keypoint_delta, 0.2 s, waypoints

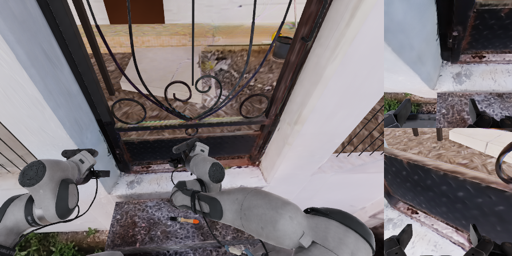R -64 754 545, -44 61 66, 84 2 54, 89. L -424 718 408, -3 87 49, 100 0 6, 89. Camera 1122, 0 71 70, 100 0 0

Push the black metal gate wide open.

R455524490496494500492491506
